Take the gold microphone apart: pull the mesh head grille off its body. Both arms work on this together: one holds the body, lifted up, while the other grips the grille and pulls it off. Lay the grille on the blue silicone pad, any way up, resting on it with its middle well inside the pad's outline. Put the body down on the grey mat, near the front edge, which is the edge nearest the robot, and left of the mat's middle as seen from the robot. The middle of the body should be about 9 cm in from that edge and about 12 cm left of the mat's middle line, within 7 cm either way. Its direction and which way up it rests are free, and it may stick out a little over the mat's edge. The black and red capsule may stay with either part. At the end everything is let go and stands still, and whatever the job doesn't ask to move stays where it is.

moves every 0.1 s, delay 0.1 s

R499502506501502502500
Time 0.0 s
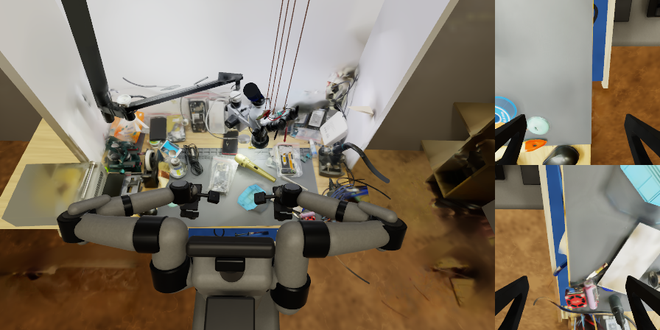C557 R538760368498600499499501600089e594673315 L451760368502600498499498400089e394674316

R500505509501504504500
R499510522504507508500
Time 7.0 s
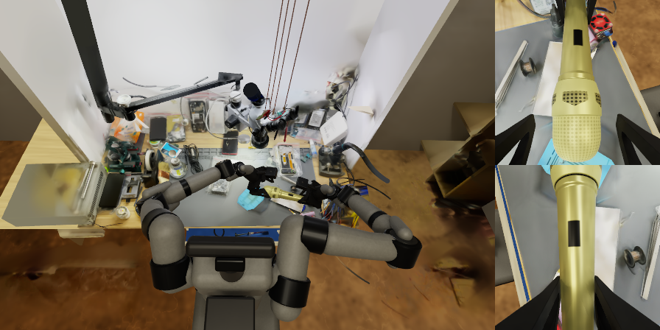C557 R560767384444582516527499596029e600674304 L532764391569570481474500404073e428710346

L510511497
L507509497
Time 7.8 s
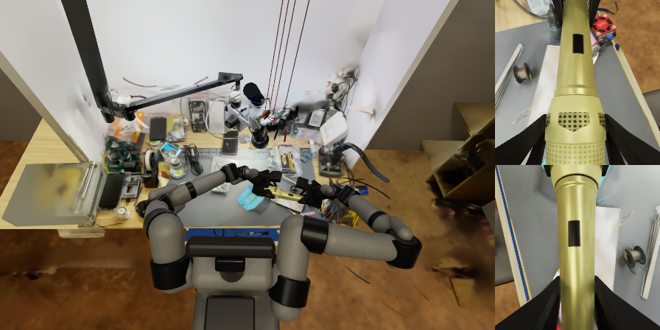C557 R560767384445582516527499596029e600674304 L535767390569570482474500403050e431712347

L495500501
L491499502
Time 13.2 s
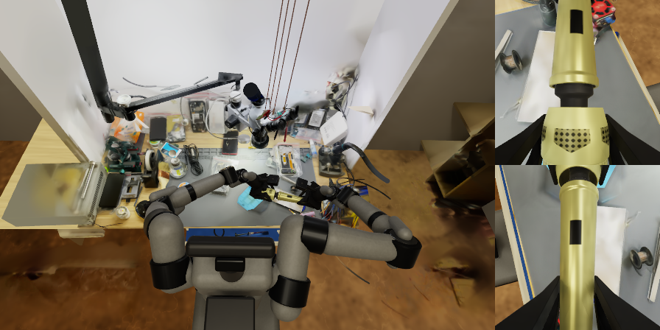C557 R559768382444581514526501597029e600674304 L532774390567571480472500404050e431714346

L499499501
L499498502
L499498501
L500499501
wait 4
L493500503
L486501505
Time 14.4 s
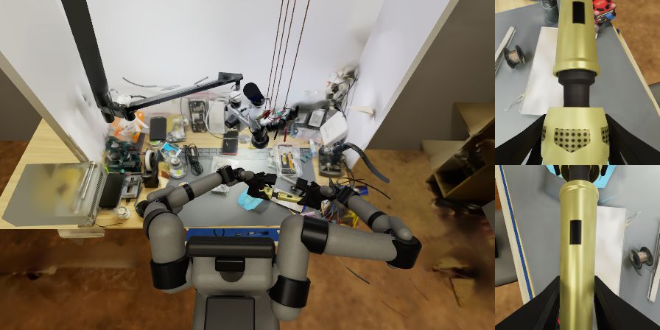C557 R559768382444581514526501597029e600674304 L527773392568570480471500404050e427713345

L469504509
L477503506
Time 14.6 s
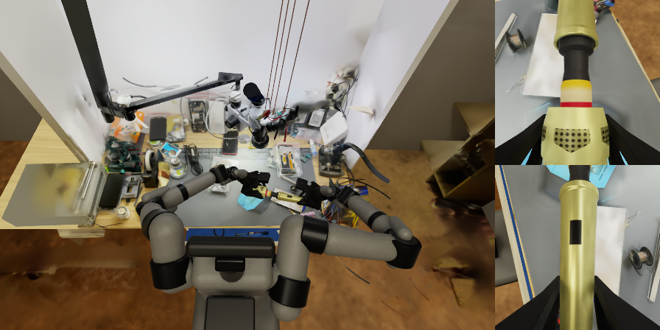C557 R559768382444581514526501597029e600674304 L520774394568571480472500404050e425712344

L489501502
L496500500
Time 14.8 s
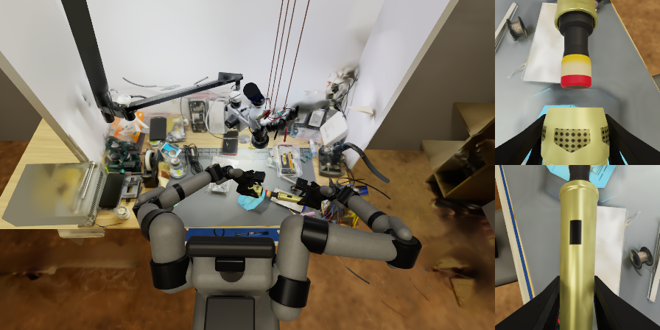C557 R559768382444581514526501597029e600674304 L518774395568571480472500404050e423712343

hold
hold
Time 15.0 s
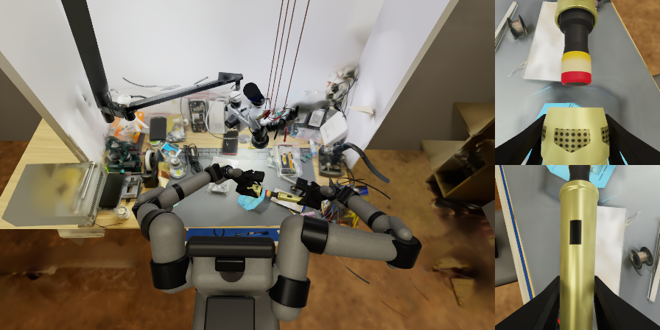C557 R559768382444581514526501597029e600674304 L518775395568571480472500404050e423712343

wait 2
L499507499500501501490
L499513499501501502490
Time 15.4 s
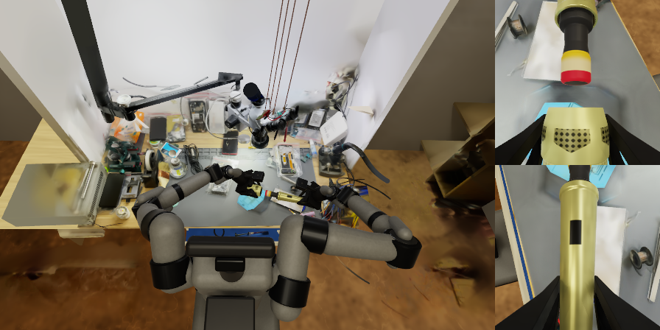C557 R559768382444581514526501597029e600674304 L518775394568571480471500404050e423712343

L498522499501500504490
L500526496501500505490
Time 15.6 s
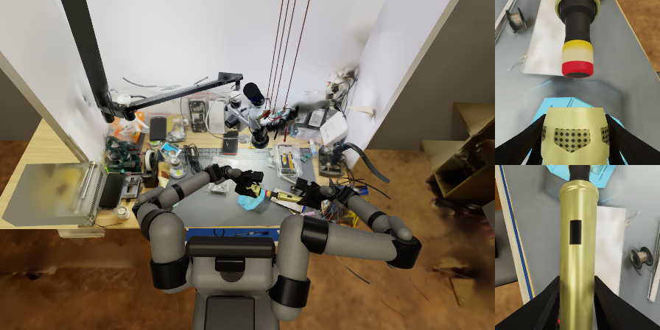C557 R559768382444581514526501597029e600674304 L516778395566573481472500404050e424712343

L502521495501500503490
L502513498
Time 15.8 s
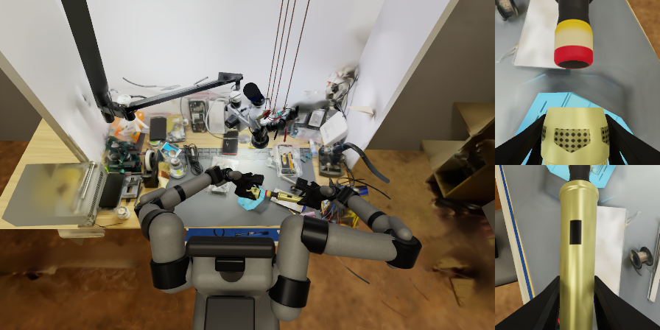C557 R559768382444581514526501597029e600674304 L516783394564574480472499404050e425714343

L502508500
L502507500
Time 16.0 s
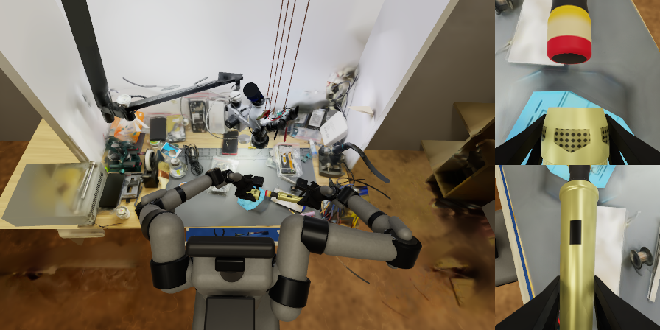C557 R559768382444581514526501597029e600674304 L516784394564575481472500404050e425714343

L502505499
L502503500
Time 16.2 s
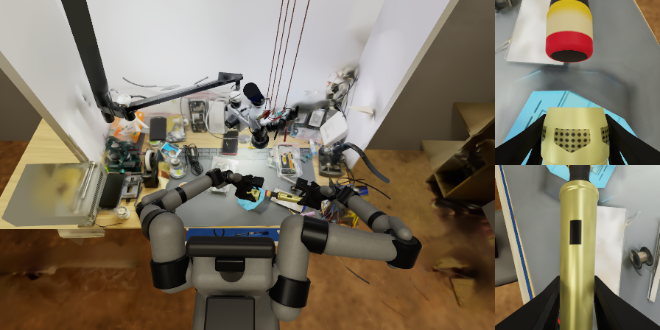C557 R559768382444581514526501597029e600674304 L516785394564574481472499404050e425715343

L502502500
L502502500
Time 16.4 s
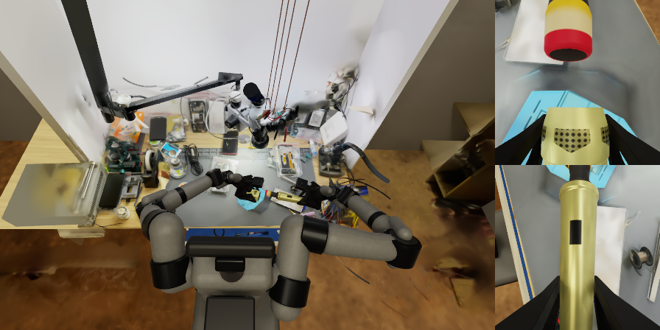C557 R559768382444581514526501597029e600674304 L516785394564574481472499404050e425715343

L502501500
L502501500
L501502500
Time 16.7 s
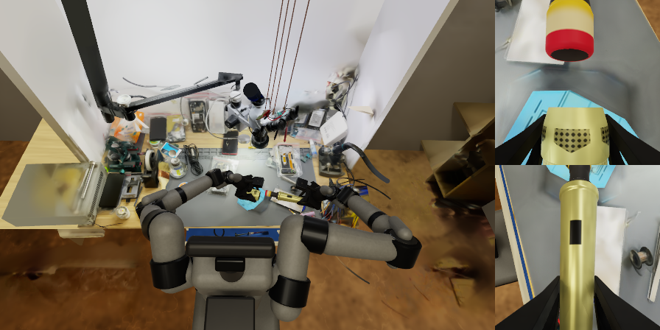C557 R559768382444581514526501597029e600674304 L516785394564575481472500404050e425715343

L501501499
hold
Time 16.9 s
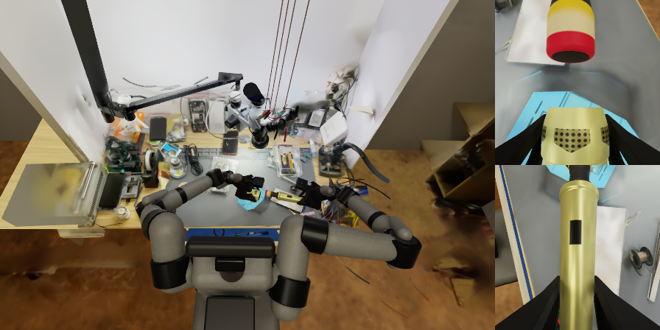C557 R559768382444581514526501597029e600674304 L517785394564575481472500404050e426715343

hold
hold
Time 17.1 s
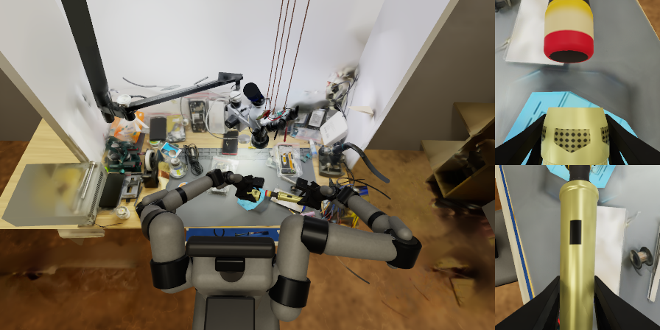C557 R559768382444581514526501597029e600674304 L517785394564575481472500404050e426715343

hold
L499501500500500500525
L499501500500500500525
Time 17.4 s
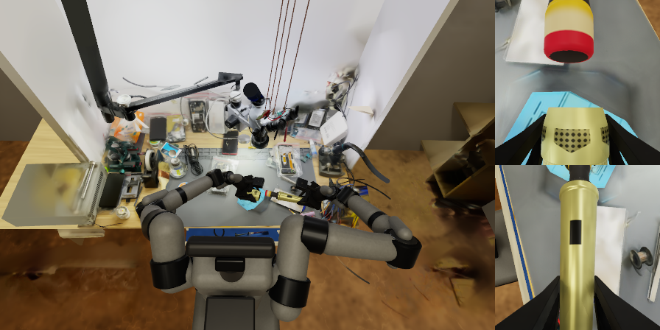C557 R559768382444581514526501597029e600674304 L517785394564575481472500404051e426715343

L500500500500500500522
L500500500500500500505
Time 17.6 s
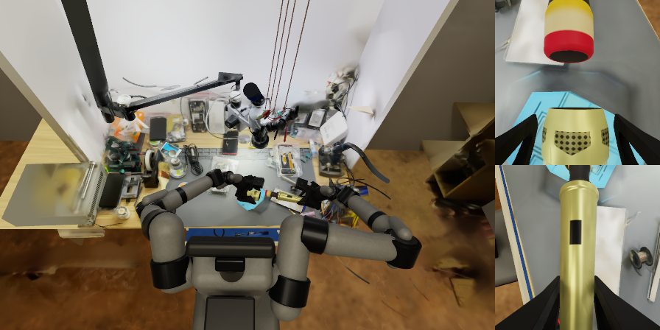C557 R559768382444581514526501597029e600674304 L517785394564575481472500404072e426715343

hold
hold
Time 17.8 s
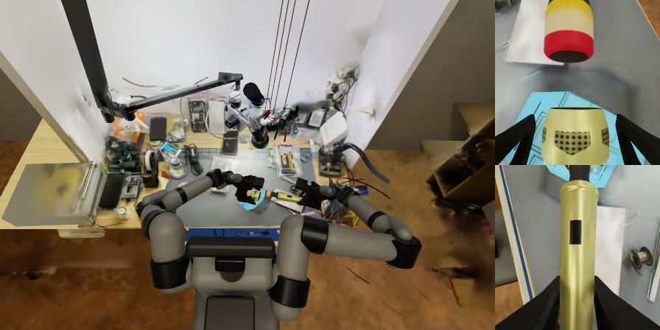C557 R559768382444581514526501597029e600674304 L517785394564575481472500404072e426715343

hold
L496495501
L492491502
R494498500500498501490 L483480506
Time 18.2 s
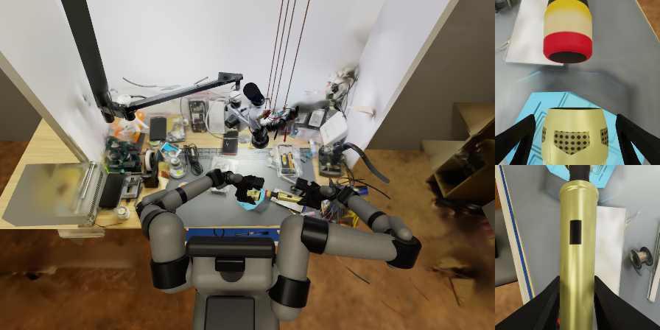C557 R559768382444581514526501597029e600674304 L516784394564575481471501404072e424714343

R487496500500496501490 L475472509
R472492500500492503490 L466467512
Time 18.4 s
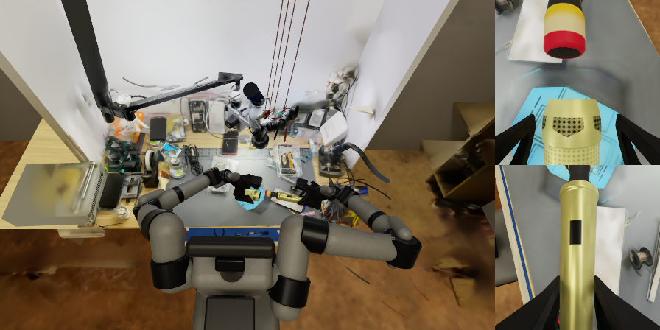C557 R559767383444581514525501597029e600674304 L512779395564574481471500404072e421711342

R458489499500488505490 L460467513
R445488498500484506490 L451471511
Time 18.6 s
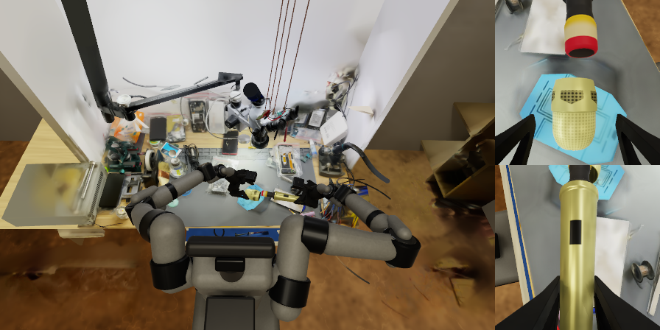C557 R551765383440580509517502599029e600676306 L505773397564575481471500404072e416707341

R439489498500483506490 L446474510
R434493499500485506490 L442477511
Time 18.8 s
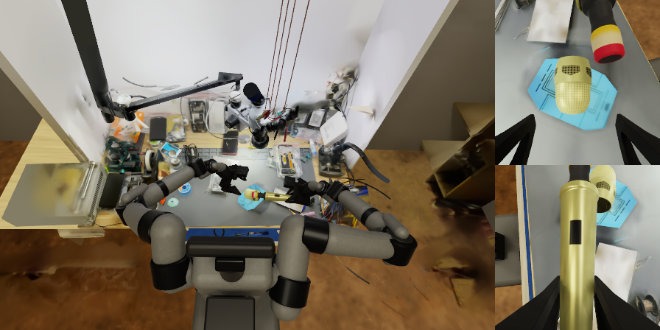C557 R540763382437577502505502600029e599680308 L494768399564574481471500404072e411702339

R434496499500487505490 L442477510
R434500497500489505490 L443477509
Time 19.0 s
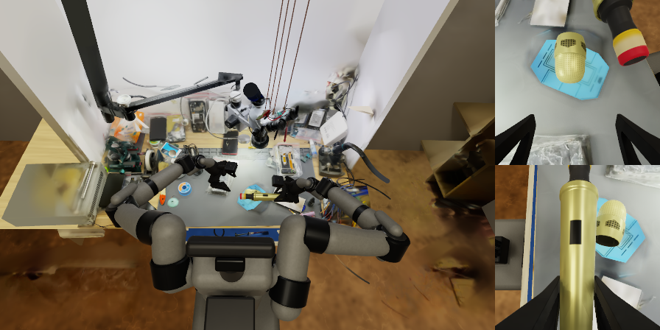C557 R527763383435576496497502600029e598686312 L483763401564574481471500404072e407698336

R433502496500490505490 L442478510
R433504495500491504490 L442479510
